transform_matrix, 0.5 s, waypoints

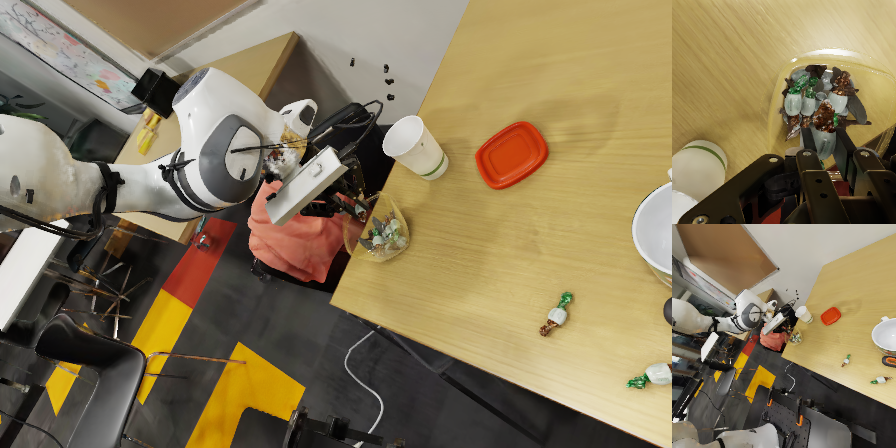R 561 23 117, 1 1 -100, -60 80 0, 19. Camera 229 -514 604, 37 71 -60, 26 -70 -67
matrix: -0.804 -0.595 0.008 0.561 -0.595 0.804 0.009 0.023 -0.012 0.003 -1.000 0.117; gripper: 0.019

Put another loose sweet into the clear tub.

matrix: -0.803 -0.596 -0.004 0.562 -0.596 0.803 -0.003 0.025 0.006 0.000 -1.000 0.114; gripper: 0.000
